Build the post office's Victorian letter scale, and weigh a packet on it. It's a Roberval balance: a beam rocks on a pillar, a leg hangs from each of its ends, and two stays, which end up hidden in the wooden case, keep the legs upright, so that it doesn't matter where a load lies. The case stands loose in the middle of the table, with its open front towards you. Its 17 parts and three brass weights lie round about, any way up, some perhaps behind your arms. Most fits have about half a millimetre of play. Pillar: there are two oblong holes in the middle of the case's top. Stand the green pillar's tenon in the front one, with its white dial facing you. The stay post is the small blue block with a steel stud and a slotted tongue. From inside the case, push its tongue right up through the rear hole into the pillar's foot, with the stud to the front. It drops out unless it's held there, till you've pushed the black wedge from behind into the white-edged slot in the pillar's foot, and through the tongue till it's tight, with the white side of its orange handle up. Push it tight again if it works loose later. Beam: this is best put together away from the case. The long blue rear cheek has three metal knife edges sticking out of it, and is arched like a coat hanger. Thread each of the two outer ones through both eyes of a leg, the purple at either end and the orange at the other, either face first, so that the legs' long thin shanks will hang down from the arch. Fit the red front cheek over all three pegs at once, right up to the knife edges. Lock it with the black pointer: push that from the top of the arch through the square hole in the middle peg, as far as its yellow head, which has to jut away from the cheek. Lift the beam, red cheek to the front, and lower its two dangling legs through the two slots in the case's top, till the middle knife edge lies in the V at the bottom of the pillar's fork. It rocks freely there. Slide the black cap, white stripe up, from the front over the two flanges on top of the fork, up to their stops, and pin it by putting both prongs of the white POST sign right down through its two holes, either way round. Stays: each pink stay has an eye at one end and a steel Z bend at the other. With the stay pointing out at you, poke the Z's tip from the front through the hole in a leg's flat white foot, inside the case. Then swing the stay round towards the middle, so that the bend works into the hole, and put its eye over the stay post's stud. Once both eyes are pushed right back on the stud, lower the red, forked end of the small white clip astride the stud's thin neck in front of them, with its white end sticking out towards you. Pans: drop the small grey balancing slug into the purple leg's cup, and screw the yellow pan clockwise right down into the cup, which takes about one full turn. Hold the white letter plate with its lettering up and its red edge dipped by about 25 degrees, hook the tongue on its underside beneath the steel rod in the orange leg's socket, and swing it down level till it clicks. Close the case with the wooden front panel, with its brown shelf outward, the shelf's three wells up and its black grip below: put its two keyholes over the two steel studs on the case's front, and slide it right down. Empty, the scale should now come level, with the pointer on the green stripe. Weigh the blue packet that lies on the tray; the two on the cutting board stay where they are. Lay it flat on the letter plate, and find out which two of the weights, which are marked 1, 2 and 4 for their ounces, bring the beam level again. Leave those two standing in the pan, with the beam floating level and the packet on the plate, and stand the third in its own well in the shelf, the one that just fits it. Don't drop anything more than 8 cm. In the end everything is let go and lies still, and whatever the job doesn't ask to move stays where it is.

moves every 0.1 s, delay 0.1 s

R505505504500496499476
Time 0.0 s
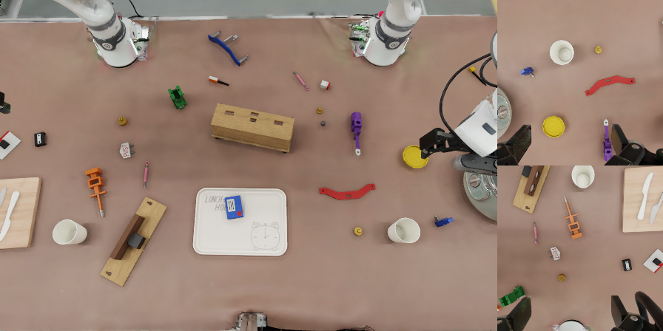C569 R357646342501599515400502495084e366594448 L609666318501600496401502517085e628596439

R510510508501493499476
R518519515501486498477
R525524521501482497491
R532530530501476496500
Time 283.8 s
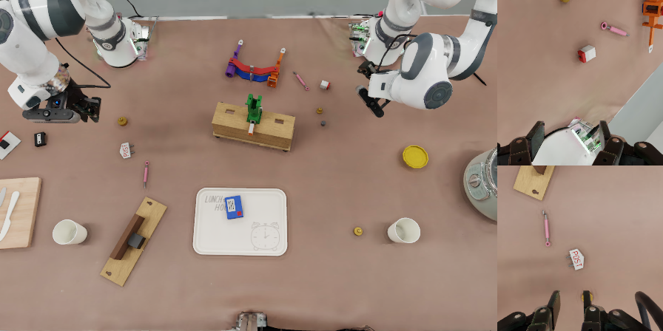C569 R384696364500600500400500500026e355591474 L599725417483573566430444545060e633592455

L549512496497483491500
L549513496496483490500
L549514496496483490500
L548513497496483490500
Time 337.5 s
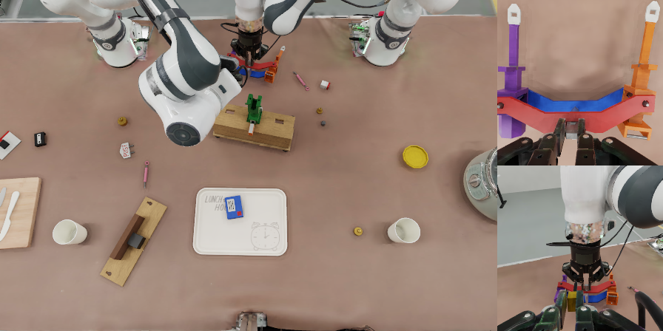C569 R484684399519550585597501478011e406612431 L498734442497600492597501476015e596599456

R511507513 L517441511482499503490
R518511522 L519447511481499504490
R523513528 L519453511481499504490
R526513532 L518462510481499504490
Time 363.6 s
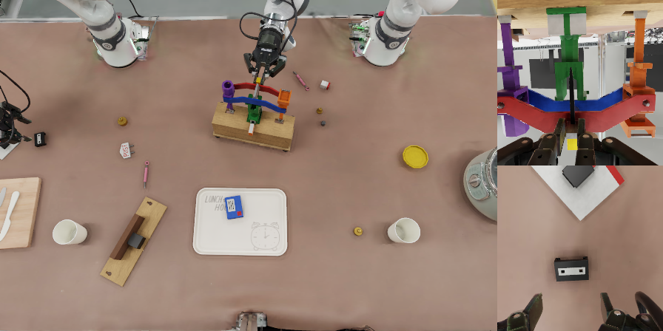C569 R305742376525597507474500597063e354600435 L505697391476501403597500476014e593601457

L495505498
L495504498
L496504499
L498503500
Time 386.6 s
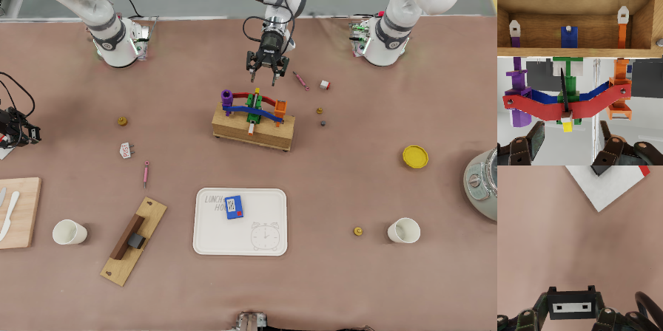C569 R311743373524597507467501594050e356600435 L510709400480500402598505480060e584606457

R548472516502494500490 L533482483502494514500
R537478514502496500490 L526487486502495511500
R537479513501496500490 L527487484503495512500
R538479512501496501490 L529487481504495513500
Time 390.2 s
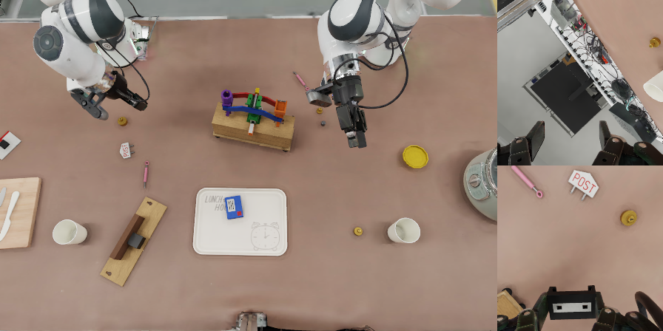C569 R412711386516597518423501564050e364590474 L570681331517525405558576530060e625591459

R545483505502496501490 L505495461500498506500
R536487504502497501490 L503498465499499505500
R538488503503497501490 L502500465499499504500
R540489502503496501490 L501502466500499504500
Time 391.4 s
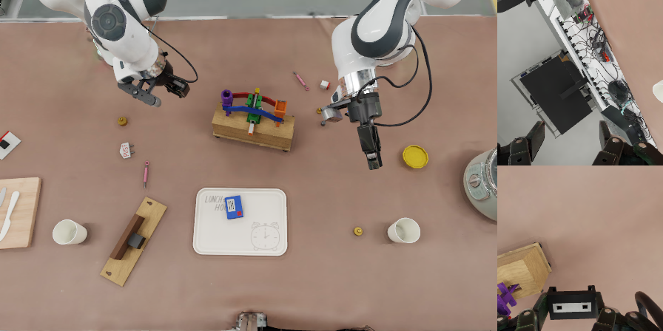C569 R446701391513597520413501549050e372591467 L577676315519530406546581535060e624592454

R547489503503496502490 L498504479
R539491502502497502490 L497504480
R541491502502497502490 L497505482
R542491502502496502490 L496505483
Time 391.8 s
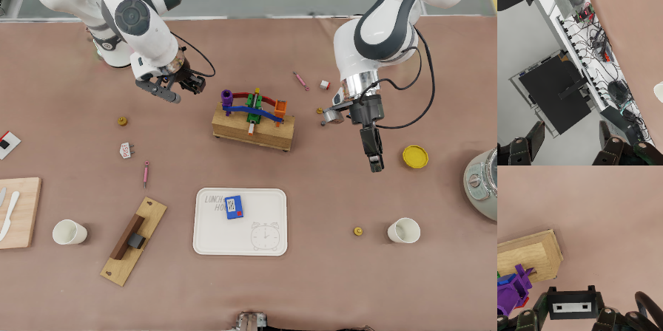C569 R456699392512597521410501544050e376591464 L577676314519530407545582536060e624592453

R547490502502496502490 L495506484
R538492501502497503490 L495505484
R539493500502497503490 L495505484
R541493500502496503490 L495505484
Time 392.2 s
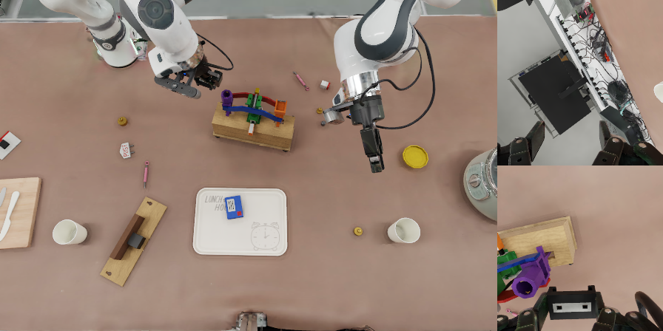C569 R468696394511597522408502539050e380592460 L577676314519530407545582536060e624592453

R545492500502495503490 L495505484
R536494499501497504490 L495505484
R538495498501497504490 L496506486
R540496498500496505490 L497505489
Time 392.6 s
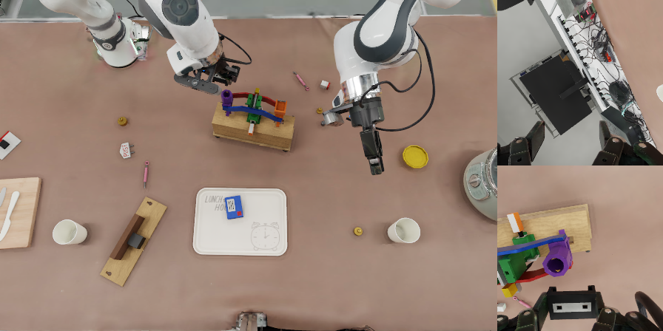C569 R480694395511596524406503534050e386594455 L577676312518530406545582535060e623593452

R544495498500495505490 L497503494
R535497497499496505490 L498500498
R537501496499496505490 L498498500
R539504495499496505490 L499497501
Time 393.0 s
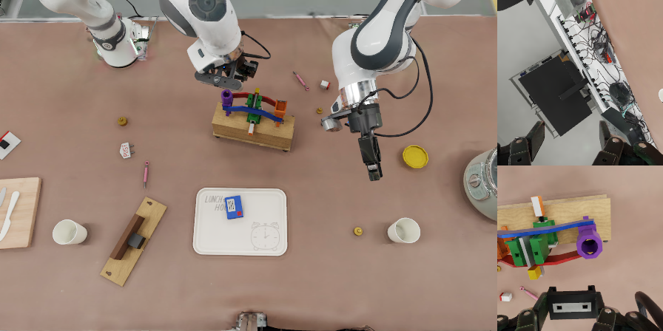C569 R491692397510596525404502528050e392597450 L576678309518530406545582535060e621593449

R536504495499496505490 L499497502
R532512495499497504490 L500498502
R525518494499498504490 L500498502
R519521493499499504490 L500498502
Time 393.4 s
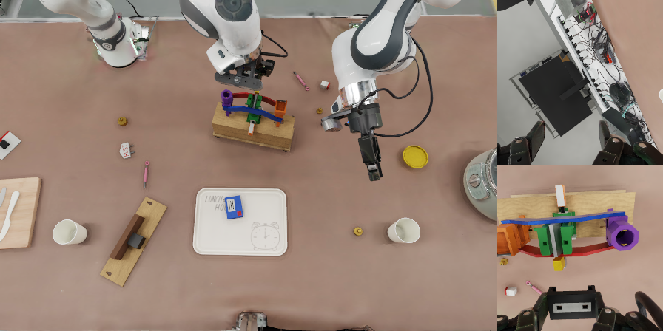C569 R502694398508596526403502522050e399601445 L576678309518530406545582535060e621593449

R512521490498500504490 L500498502
R508518488498500504490 L500498502
R504515487497501503490 L500498502
R503512487497501503490 L500498502
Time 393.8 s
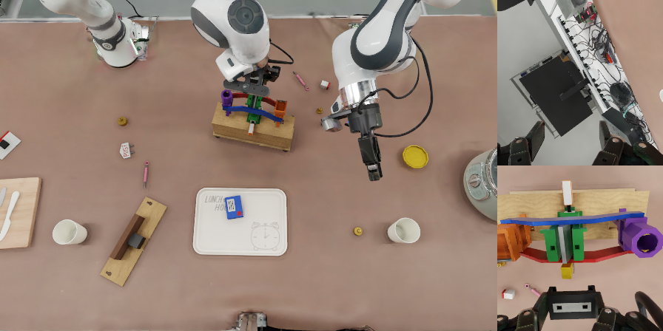C569 R504699397506596527402500521050e402604442 L576678309518530406545582535060e621593449

R502509488497501503490 L500498502
R501509488497501503490 L500498502
R500509486497501502490 L500498502
R500510485497501502490 L500498502
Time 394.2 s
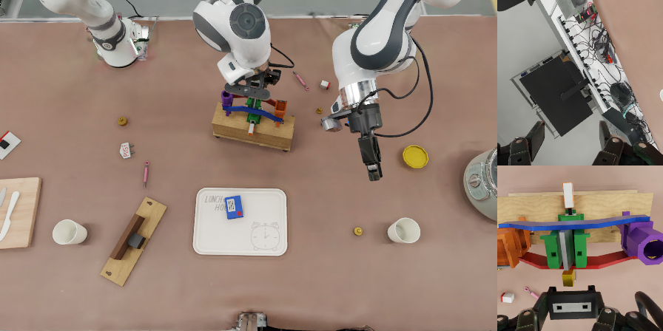C569 R505702396506596527402500521050e403605441 L576678309518529406545582535060e621593449

R499509486498501503490 L500498502
R498507488498500503490 L501498502
R499505489498500503490 L501499502
R499503489498500502490 L501499502
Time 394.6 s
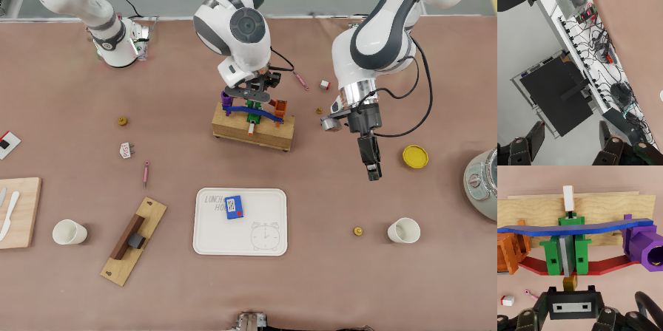C569 R505704396506596527402500522050e404606441 L576678309518529406545582534060e621593449

R499502489497500502490 L501499502
R499502489497500502490 L501499502
R499502490498500502490 L502499502
R498503490498500502490 L502499502
R498503490498500502490 L502499502
R498503490498500502490 L502500502
R499502490498500502490 L501500502
R499502490498500502490 L501500502
R499502491498500502490 L501501502
R499502492 L501501502
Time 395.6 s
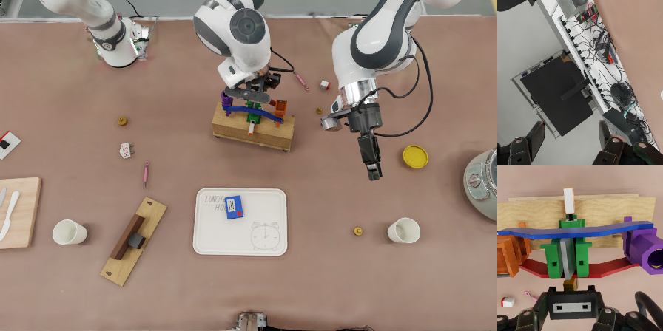C569 R505704395506596526402500522050e404606440 L576677309518529406545582534060e621593449

R499502493 L501501502
R500502493 L501501502
R500502493 L501501502
R500502493 L501501502
R500502493 L501501502
R500502493
R500502495
R500501497
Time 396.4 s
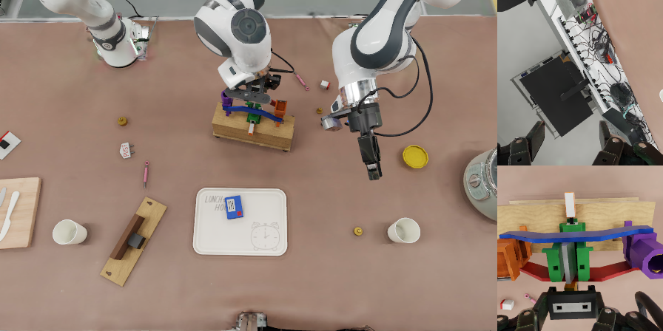C569 R505704393505597525402500521050e404606440 L576678310518530406545582534060e622593450

hold
hold
R498499500
R498499501
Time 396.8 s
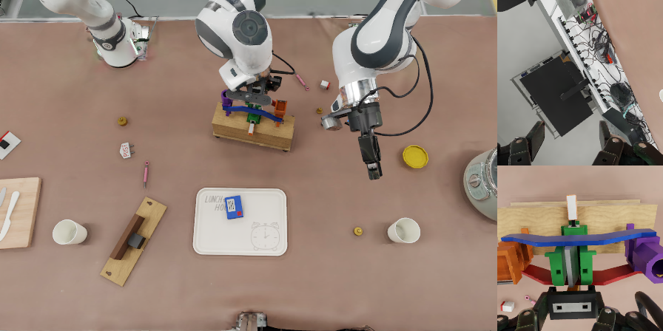C569 R505704393505597525402500521050e405607440 L576678310518529406545582534060e622593450

R498499501
R498499501
hold
hold
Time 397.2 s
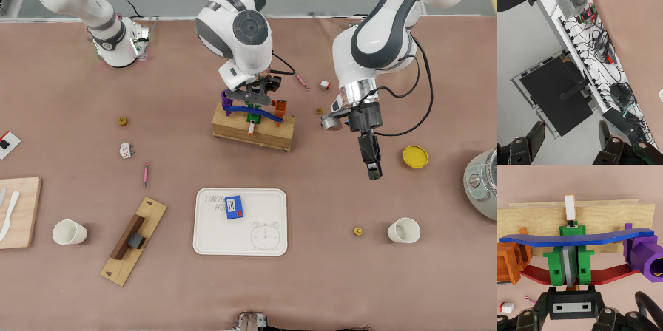C569 R505704393504597525402499522050e405607439 L576678310518529406545582534060e622593450

hold
R500501500
R500503499500500498490
R500503499
R501503500
R501503501
R501503501
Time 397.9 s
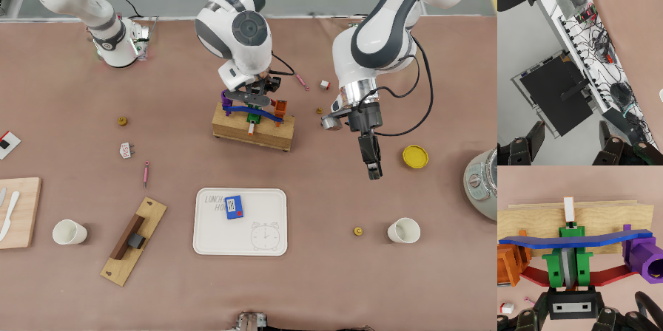C569 R505704392504597525403499522050e405607439 L576678310518529406545582534060e622593450

R501503501
R501503501
R501503501
R502503501
R501503502
R501502502
R501501502
R501501502
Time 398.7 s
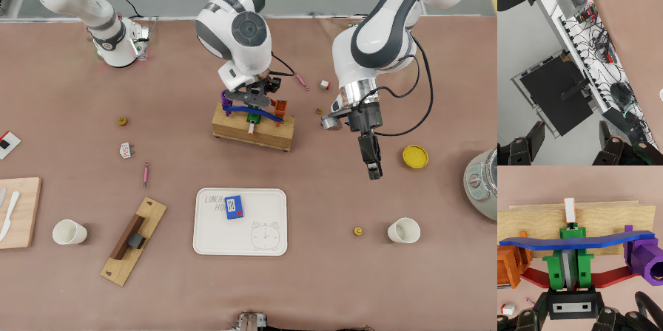C569 R505705392505597524403499523050e405607439 L576678310518529406545582534060e622593450

R501501502
R501501502
R501501502
R501501502
R500500503
R500500503
R500499503
R500498503
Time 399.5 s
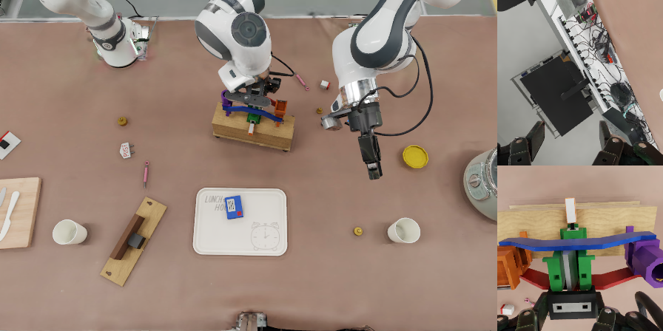C569 R505705392505597524402500522050e405607439 L576678310518529406545582534060e622593450

R500498503
R500498503
R500498503
R500498503
R500498502
R499498501
R499498501
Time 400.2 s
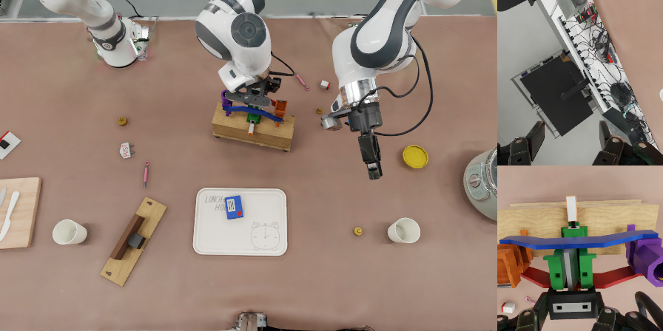C569 R505705392506597525402500522050e405607439 L576678310518529406545582534060e622593450

R499498501
R499498501
R499498501
R499498501
R499499501
R499499500
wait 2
R499500499
R498500498
R498500496
R498500496
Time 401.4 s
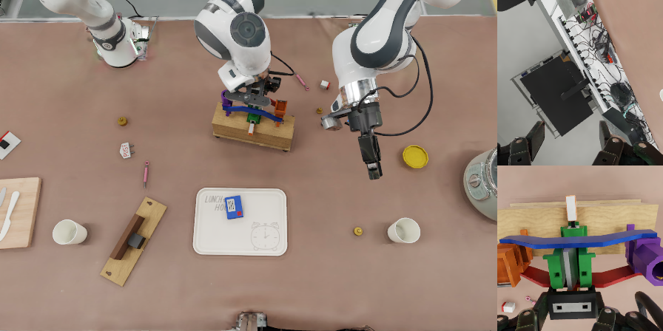C569 R505705392506597525402501522050e405606439 L576678310518529406545582534060e622593450

R498500495
R499500495
R499500496
R499500497
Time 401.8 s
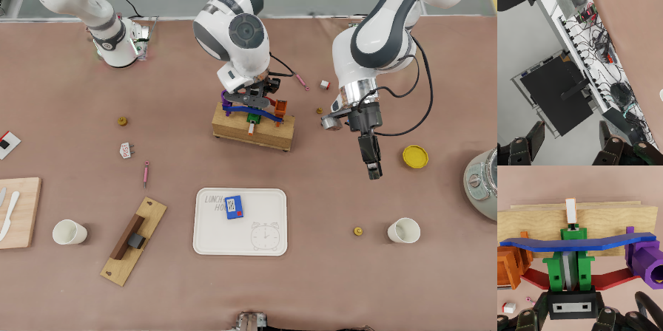C569 R505705391506597525402501522050e404606439 L576678310518529406545582534060e622593450

R499500497
R499500497
R499500497
R499500497
R499500497
R499500497
R499500498
R500500498
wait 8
R499500497
R499500495
R498500493
R498500492
R498500492
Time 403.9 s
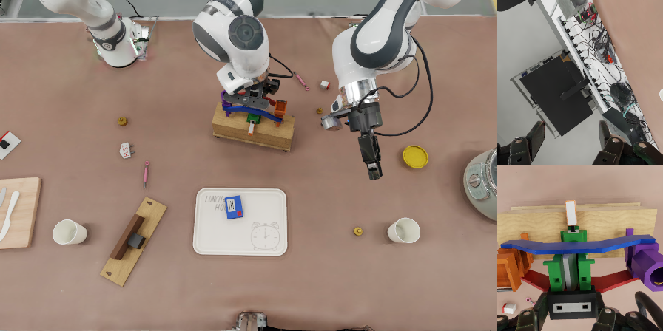C569 R504705391506597525402501522050e405607439 L576678310518529406545582534060e622593450

R498500493
R499501494
R499501495
R499501496
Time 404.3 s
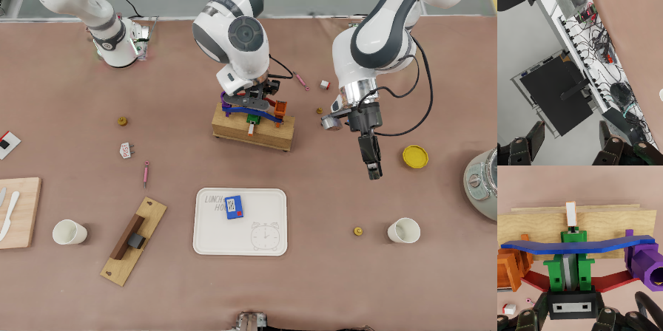C569 R504705390506597525402501522050e405607439 L576678310518529406545582534060e622593450

R499501496
R499501496
R499501496
R499501496
R499501496
R499501497
R499501498
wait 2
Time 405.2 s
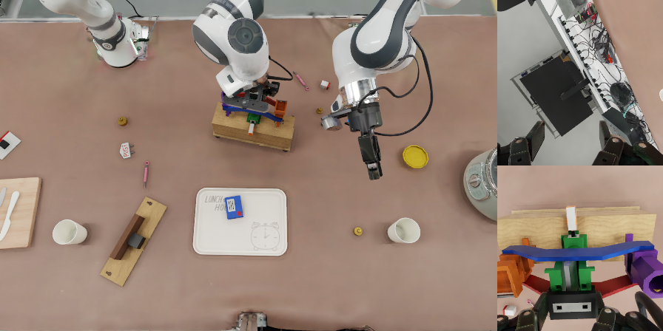C569 R504705389506597525402501522050e405607438 L576678310518529406545582534060e622593450

hold
hold
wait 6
R500500502500500500514
R500500502500500500510
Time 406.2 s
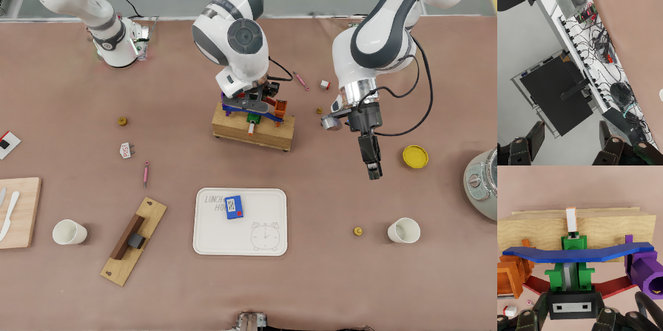C569 R504705388506597525402501522050e405607438 L576678310518529406545582534060e622593450

R500500502500500500510
R500500501500500500506
hold
hold
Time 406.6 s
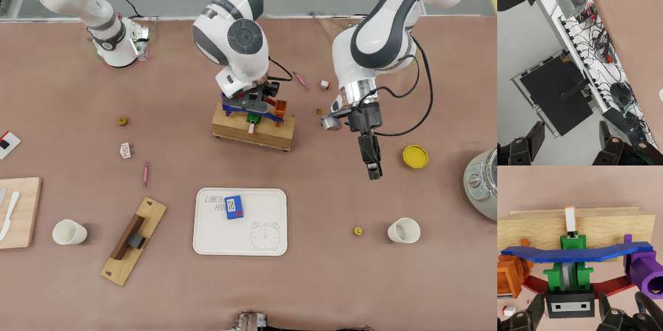C569 R504705389506597525402500522060e405607438 L576678310518529406545582534060e622593450

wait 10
R502499507
R503498513
R503498514
R502499516
R501500515
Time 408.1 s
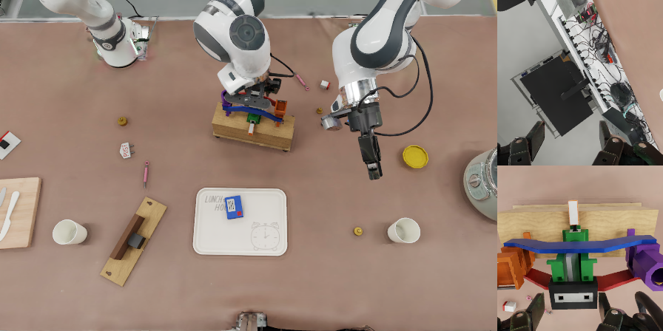C569 R505704391506596526402501520060e405607439 L576678310518529406545582534060e622593450

R500501515
R500501515
R500501513
R501502512
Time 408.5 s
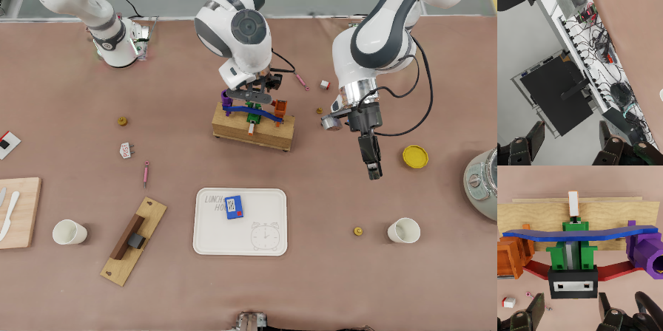C569 R506704394506596526402501520060e404606440 L576678310518529406545582534060e622593450

R502503512
R502504511
R501503509
R500503507
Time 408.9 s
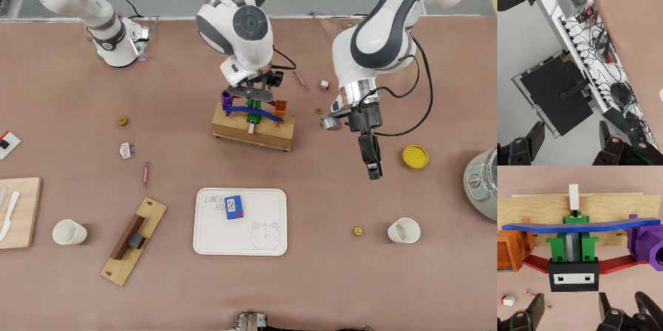C569 R506704396506597525402501520060e404606440 L576678310518529406545582534060e622593450

R499502506
R499502505
R499502505
R499501505
R499501505
R499501505
R499502505
R499502505
R499502504
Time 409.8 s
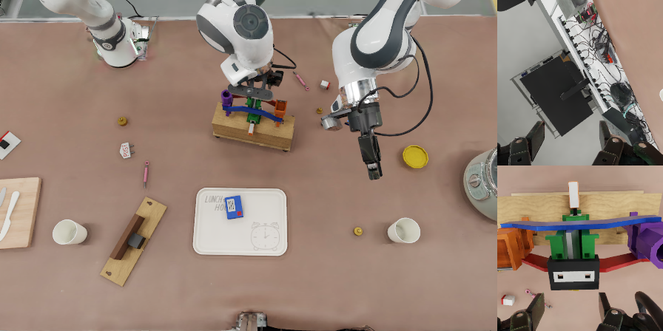C569 R507704397506597525402501521060e404606441 L576678310518529406545582534060e622593450

R499501503
R499501503
R499501502
hold
